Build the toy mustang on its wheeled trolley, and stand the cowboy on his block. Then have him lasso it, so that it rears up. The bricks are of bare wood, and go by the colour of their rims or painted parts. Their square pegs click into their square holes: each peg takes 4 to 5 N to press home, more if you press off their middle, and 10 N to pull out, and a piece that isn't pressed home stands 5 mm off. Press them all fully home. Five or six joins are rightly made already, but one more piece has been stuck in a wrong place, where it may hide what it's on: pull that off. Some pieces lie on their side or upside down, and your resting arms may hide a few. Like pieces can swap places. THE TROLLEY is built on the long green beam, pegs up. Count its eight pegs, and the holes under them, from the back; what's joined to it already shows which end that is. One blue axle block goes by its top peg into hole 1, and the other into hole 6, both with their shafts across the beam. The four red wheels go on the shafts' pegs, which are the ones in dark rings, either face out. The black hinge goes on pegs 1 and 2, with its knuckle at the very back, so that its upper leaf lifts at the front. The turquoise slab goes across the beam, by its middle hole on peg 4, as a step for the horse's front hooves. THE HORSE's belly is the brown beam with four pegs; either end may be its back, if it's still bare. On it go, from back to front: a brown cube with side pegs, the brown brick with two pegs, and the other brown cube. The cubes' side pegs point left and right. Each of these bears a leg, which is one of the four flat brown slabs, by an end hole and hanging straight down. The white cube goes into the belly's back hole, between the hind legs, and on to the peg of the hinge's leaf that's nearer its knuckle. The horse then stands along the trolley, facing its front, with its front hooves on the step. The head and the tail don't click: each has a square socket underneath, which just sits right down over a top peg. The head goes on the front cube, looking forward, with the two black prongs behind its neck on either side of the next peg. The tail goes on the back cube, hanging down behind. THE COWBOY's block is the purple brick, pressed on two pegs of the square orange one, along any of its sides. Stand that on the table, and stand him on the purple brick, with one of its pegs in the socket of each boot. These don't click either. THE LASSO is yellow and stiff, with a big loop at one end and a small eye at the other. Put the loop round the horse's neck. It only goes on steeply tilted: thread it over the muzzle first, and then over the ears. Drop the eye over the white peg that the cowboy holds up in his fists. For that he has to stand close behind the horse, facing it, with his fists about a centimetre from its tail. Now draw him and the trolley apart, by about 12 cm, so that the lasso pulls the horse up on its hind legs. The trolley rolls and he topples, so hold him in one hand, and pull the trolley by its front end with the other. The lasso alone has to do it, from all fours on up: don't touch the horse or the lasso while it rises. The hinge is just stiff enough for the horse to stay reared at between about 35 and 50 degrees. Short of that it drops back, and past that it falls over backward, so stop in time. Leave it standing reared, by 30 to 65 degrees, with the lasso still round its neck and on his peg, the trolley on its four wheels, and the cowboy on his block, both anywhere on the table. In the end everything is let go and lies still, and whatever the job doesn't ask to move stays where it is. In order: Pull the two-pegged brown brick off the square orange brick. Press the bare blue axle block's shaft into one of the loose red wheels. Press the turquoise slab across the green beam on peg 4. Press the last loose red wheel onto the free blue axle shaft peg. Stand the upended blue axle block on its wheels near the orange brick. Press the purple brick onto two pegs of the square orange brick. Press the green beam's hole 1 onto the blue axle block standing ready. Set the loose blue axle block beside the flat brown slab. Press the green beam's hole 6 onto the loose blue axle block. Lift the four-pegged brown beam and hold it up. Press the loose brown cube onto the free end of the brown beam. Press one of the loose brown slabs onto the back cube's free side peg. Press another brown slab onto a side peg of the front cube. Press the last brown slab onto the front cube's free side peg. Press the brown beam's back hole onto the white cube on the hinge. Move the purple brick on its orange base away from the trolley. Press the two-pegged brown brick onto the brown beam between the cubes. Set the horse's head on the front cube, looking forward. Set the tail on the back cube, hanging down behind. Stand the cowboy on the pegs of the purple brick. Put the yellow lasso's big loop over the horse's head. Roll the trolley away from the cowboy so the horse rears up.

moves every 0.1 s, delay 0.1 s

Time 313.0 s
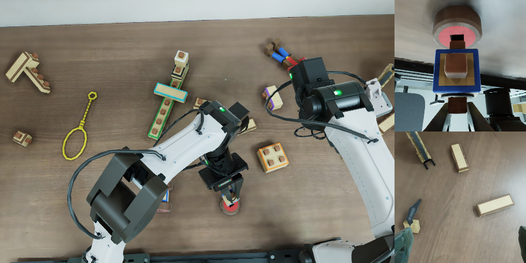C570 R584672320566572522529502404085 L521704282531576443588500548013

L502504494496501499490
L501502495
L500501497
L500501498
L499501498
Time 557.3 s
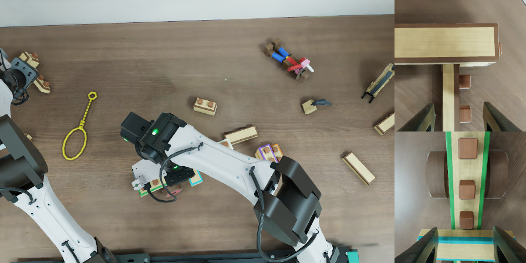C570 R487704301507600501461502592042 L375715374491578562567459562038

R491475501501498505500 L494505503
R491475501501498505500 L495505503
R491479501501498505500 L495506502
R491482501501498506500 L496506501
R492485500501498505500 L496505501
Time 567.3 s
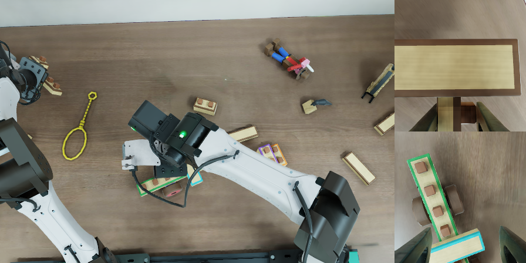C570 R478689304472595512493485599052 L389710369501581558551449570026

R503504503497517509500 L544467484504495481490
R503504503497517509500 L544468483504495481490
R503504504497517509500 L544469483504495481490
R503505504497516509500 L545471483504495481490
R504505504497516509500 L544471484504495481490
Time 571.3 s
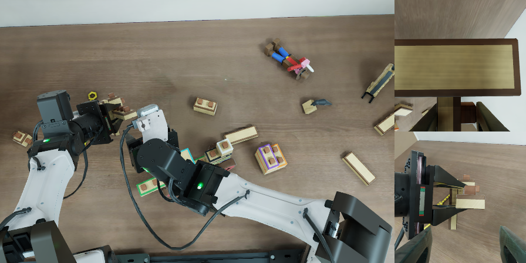C570 R465675317445544571583525549052 L450694336545563564472442577026

R501512507499504498500 L506487499503503498490
R501512507499504498500 L507487499504503498490
R501511507500504499500 L507487499504503498490
R501512507500504498500 L506487498503503498490
R501512507499504498500 L506487498503503498490
R501512507499504498500 L507487499503503498490
R501512507500504498500 L507487499503503498490
R501513507500504498500 L506487499503503498490
R501513507499504498500 L506487499503503498490
R501513507499504498500 L506487499503503498490
R501513507499504498500 L506487499503503498490
R501513507500503498500 L506487499503503498490
R501513507500503498500 L506487500504503498490
R501513507499503498500 L504488501504502499490
R501513507499503498500 L503492501
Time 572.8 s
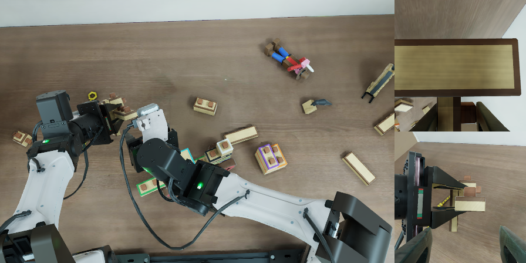C570 R465675318445543571583525549052 L451692336547561563473442577026

R501513507500503498500 L502495501
R501513507500503498500 L501496501
R501513507499504498500 L501496502
R501513507499503498500 L501496502
R501513507500503498500 L501496502
R501513507500503498500 L501496502
R501513507499503498500 L501496502
R501513507499503498500 L500496502
R501513507500503498500 L500496501
R501513507500503498500 L500497501
R501513507499503498500 L500497501
R501513507499503498500 L500498501
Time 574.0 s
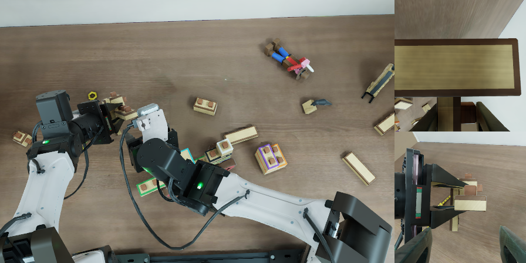C570 R465675318445543571583525549052 L452691336548560564473441576026

R501513507500503498500 L500498501
R501513507500503498500 L500498501
R501513507499503498500 L500498501
R501513507499503498500 L500498501
R501513507500503498500 L500498501
R501513507500503498500
R501513507499503498500
R501513507499503498500
R499511510500503498495 L499500500
R498510512500503498495
R497508514499503498500
R497508513499503498500 L499501499
R497509513499503498500
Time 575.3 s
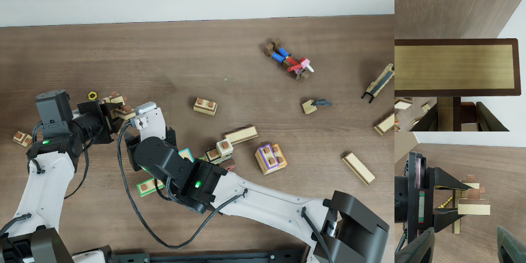C570 R463673318445543571583526549048 L452691336548560564473440576026

R498510514499503497500
R499512515499503497500 L499501499
R500512513499502497500 L499502499
R500513510499502497500 L499502499
R500514508499502497500 L499501499
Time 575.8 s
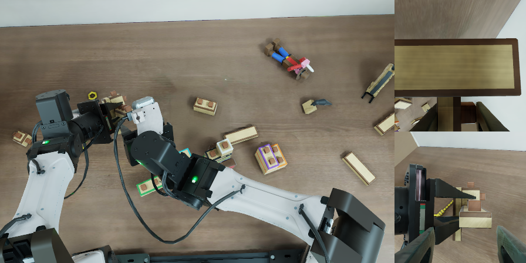C570 R463672320445543572584526548048 L452690336548560564473440575026

R500515508499502497500 L499502499
R500515508499502497500 L499502499
R500515508499502497500 L499502499
R500515508499502497500 L499502499
R500514508499502497500 L499502499
R501512507499501497500 L499502499
R502508506 L499502499
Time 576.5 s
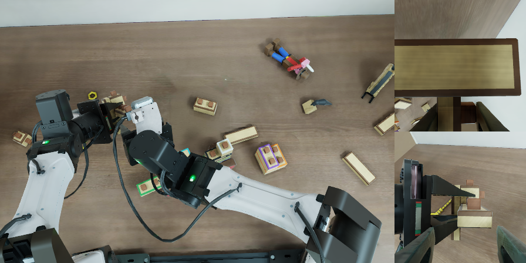C570 R462674321446544572584525548048 L452690336548560564473440575026

R502507506 L499502499
R501507505 L500502499
R501507505 L500502499
R501507505 L500502499
R501507505 L500502499
R501507505 L500502499
R501507504 L500502499
R500505502 L500502499
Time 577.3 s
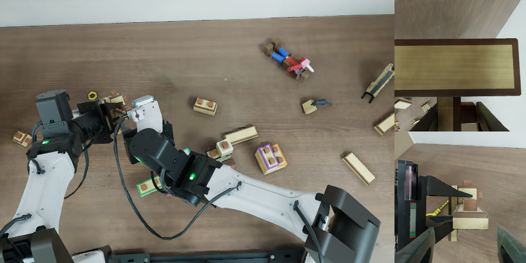C570 R463675322447545572585525547048 L452690336548560564473440575026

R500503501 L500502499
L500502499
L500502499
L500501499
L501501499
R497504505
R494505509
R492505511
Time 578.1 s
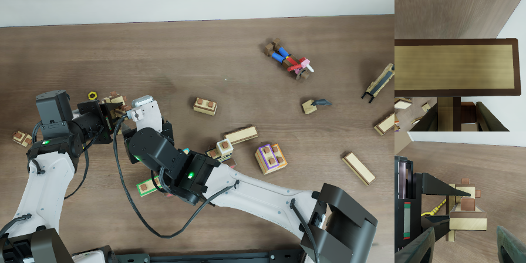C570 R462677323448546572585524547048 L452691336548560564473440576026

R492503509
R494499506
R495498505
R494498506
R494500507
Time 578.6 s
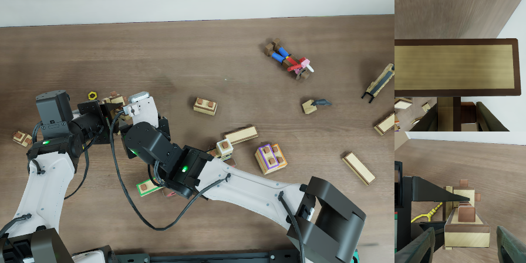C570 R460679326448546572585523547048 L452691336548560564473440576026

R493501507501500502500
R495500505
R496499503
R498497501
R498496501
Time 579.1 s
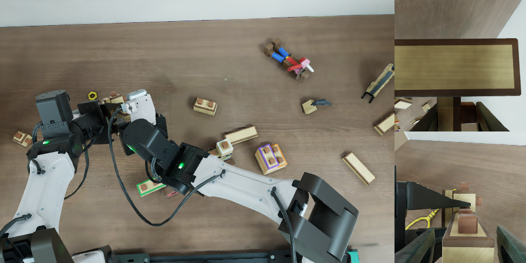C570 R459680328448546572585523547048 L452691336548560564473440576026

R498497501
R498496501
R498497501
R498497501
R498497501
R498497501
R498497501
R499497501
R499497501
R499498500
R499498500
R499498500
R499498500
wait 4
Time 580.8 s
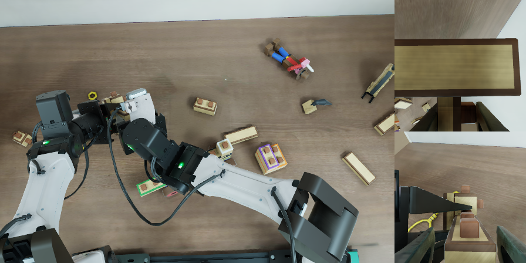C570 R458679328447545572585524547048 L452691336548560564473440576026

R500500500501500500460
R500500500501500500460
R499501499500499500470
R499501498500499500470
R499501498500499500470
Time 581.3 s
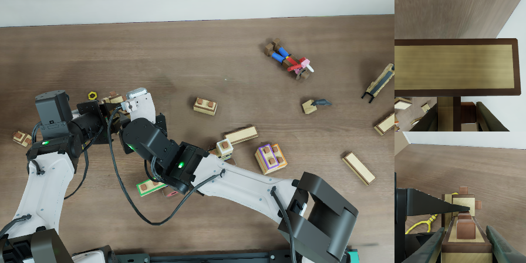C570 R458679329448544573585524546031 L452691336548560565473440575026

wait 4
L500501500499500500515
L500501500499500500515
L500501500500500500513
R502503499
R502503500
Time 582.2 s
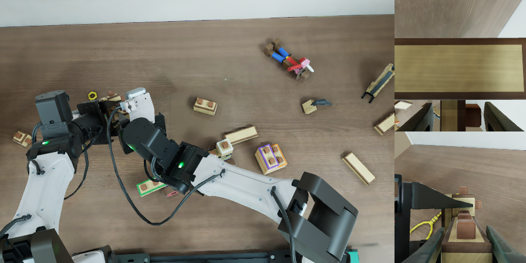C570 R458679329447544572584524548031 L452691335548560564473440576040

R502503500
R502503500
R502503499
R502502499 L492492491
R502503499 L485483481
R502502500 L484478480
R505502502 L483472480503501500500
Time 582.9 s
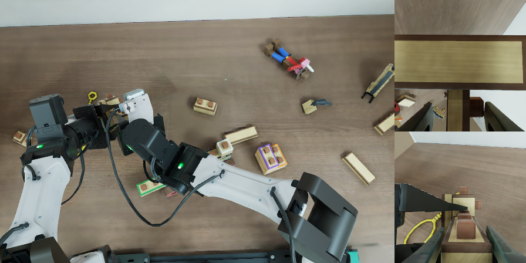C570 R457679328445544571583525549031 L449690331547562563472443577040

R506501504500504499490 L482469480504502500500
R506501504500503499490 L477462481506502501500
R509505505495504494490 L475454487511506508500
R511509505490505489490 L475453491514510514500
R507502507492505493490 L481462498514510514500
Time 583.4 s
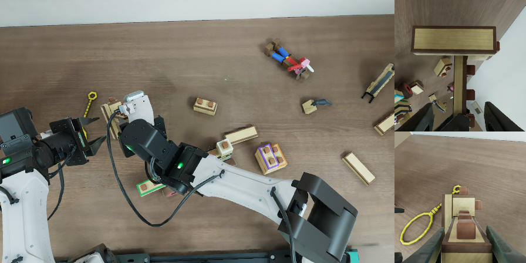C570 R459682327449551569585521548031 L441681319547564561472445579040

R503492509493506497490 L484480501511512516500
R505495507489506494490 L486496501506514517500
R506500507486507491490 L482503502504516519512
R505501508486507492490 L478506504503516522512
R504501507486507492490 L476506504503516523506
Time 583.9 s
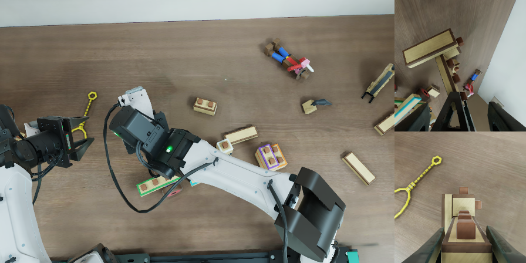C570 R463686327464571560590511542031 L437677317546567558495437577049

R505501507486507492490 L475506503503516524500
R504502506486507492490 L474508502502515524500
R504504506486507492490 L474509501501515524500
R503516506489506495490 L475508501501515523500
R501528506492506497490 L476508501501514522500
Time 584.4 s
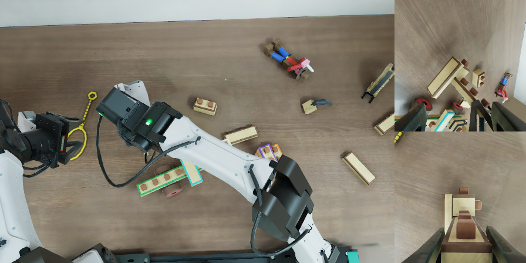C570 R466690328482588545594501535031 L431681317539577550526438574052

R503530503494505497490 L479506501500511518500
R502519501496504498490 L478506501500511519500
R502505501498503500490 L476505502500513520500
R502498502500503501490 L474505501500514522500
R502498502500503501490 L473505501500515523500
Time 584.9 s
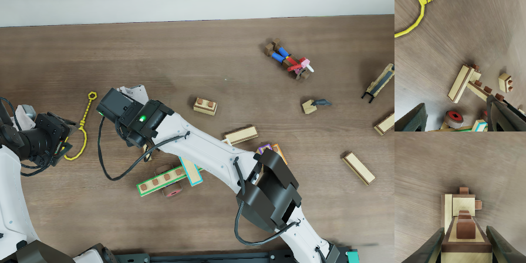C570 R466699329487591539594500533031 L426684316530584546551446567052

R503498502500503501490 L473506500500515524500
R503498502500503501490 L473505501501515524500
R503498502500503501490 L472505502501515524500
R503498502500503501490 L474506500500516524500
R503498502500503501490 L475508498499516523500
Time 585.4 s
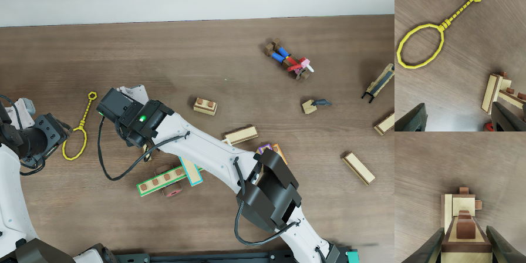C570 R466699329486591539594500533031 L418686316516589544575461553052

R503498501 L476509496498515523500
R502498501 L478510494497514522500
R502498500 L480509494497512520500
R501498500 L482506494498511517500
R502498500 L487502495498507512500
